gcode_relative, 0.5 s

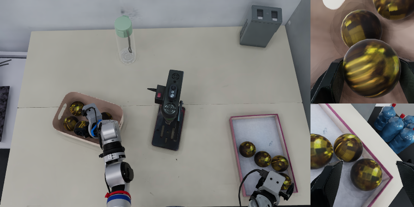R 204 -372 90, 60 -68 -42, -56 -74 38, 68. L 380 334 46, 21 71 -67, 55 -65 -52, 57. Camera 55 58 1079, 39 0 -92, 3 -100 1

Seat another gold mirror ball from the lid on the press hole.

T1 G91 G1 X-0.3 Y-0.4 Z0.3 A0.1 B-0.2 C-0.8 S68.9
T2 G91 G1 X-0.1 Y-1.0 Z1.0 A0.1 B-0.1 C0.0 S49.3
